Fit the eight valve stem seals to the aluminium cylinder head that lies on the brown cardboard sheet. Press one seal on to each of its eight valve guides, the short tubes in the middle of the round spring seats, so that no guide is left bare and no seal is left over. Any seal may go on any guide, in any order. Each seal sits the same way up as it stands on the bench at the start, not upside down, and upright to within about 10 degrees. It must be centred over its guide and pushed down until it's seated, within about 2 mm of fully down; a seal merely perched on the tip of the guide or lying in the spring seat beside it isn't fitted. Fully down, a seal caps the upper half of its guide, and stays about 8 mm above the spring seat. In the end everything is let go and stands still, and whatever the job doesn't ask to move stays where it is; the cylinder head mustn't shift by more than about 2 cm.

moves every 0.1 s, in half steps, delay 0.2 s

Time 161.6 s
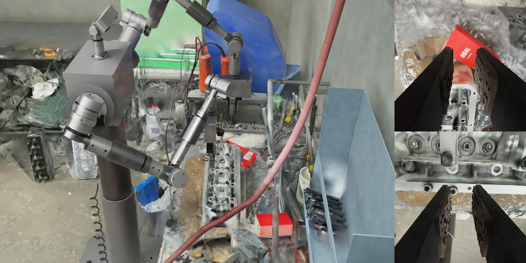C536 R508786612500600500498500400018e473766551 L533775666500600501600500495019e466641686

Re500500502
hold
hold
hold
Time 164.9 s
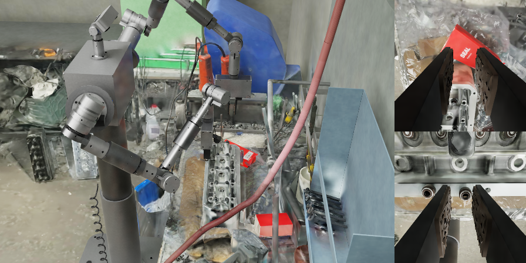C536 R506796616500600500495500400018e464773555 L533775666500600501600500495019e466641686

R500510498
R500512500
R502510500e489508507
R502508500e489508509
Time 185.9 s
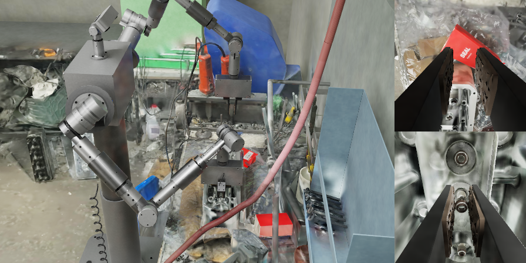C536 R518808564499600501400499505012e455776517 L533775666500600501600500495019e466641686

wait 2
R500500498
R500502496
R500506498
R500508500
R500506500
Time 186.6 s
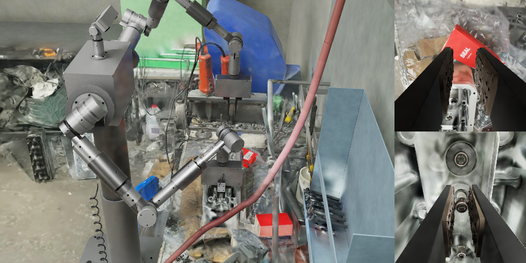C536 R518808564499600501400499505012e455776516 L533775666500600501600500495019e466641686

R500506500
R500508502
R498508502
R498506500
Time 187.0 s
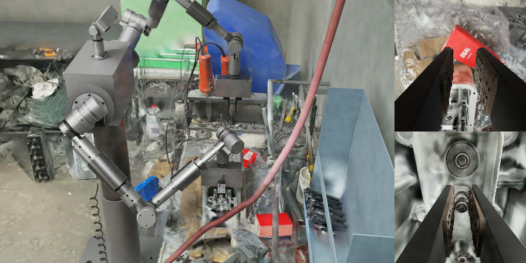C536 R518810564500600501400499505012e454776516 L533775666500600501600500495019e466641686

R500506500
R500504500
hold
hold
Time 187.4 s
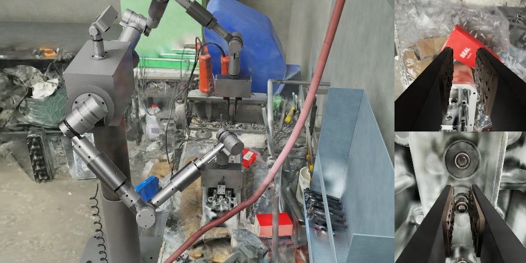C536 R518811564500600501400500505012e454777516 L533775666500600501600500495019e466641686

hold
R500500500500498498514
R500500500500500500508
hold
hold
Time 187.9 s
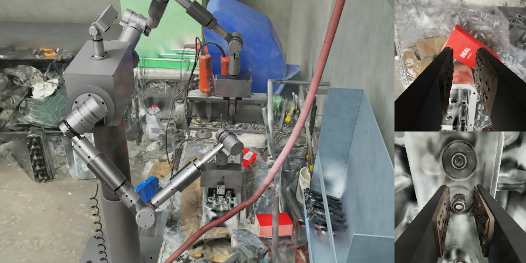C536 R517811564499600501400499505020e454777516 L533775666500600501600500495019e466641686

hold
R502490498
R504480496
R501478494
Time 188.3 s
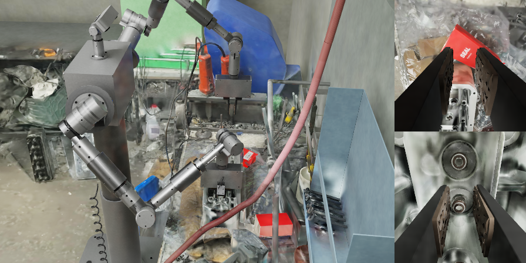C536 R517811564499600500400499505019e454777516 L533775666500600501600500495019e466641686

R501478494
R500486496
hold
hold
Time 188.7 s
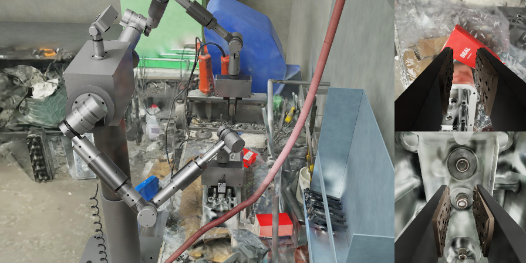C536 R518807563499600500400499505019e456775516 L533775666500600501600500495019e466641686

hold
R502466500e517490506
R506392499e553468523
R502340500e576450537
R496370500e561458530
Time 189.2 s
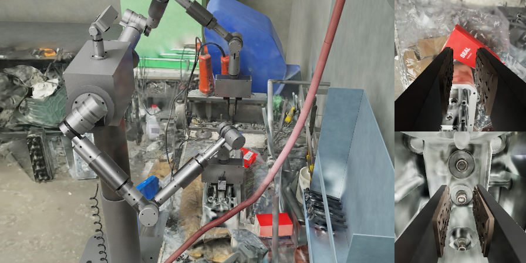C536 R518801562498600500400498505019e458774517 L533775666500600501600500495019e466641686

R498444500e525480514
R500490500
hold
hold
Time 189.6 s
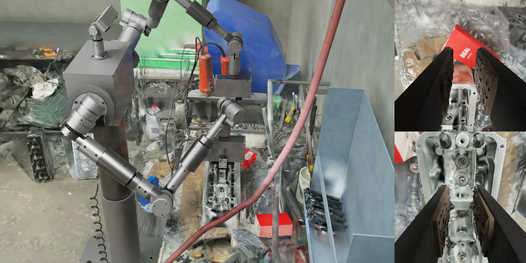C536 R518779562500600500400500505019e469767521 L533775666500600501600500495019e466641686

hold
hold
hold
hold
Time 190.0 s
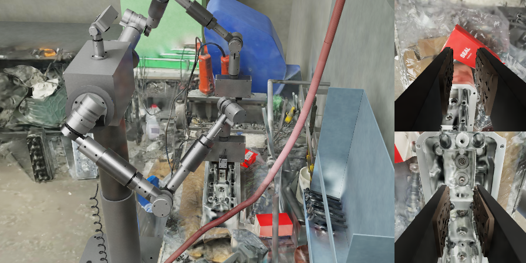C536 R518779562500600500400500505019e469767521 L533775666500600501600500495019e466641686

hold
hold
hold
hold
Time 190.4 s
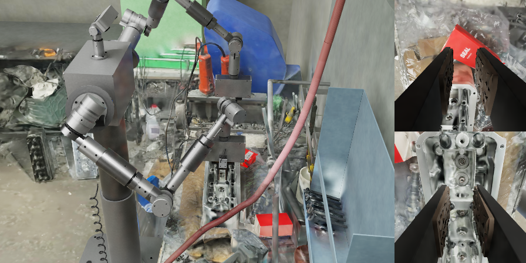C536 R518779562500600500400500505019e469767521 L533775666500600501600500495019e466641686

hold
hold
hold
hold
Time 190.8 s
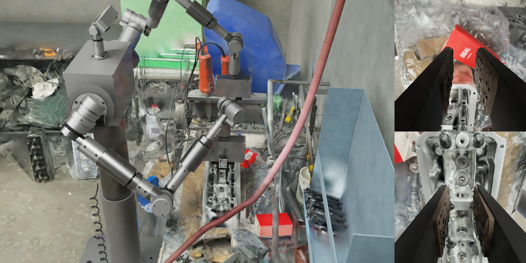C536 R518779562500600500400500505019e469767521 L533775666500600501600500495019e466641686

done
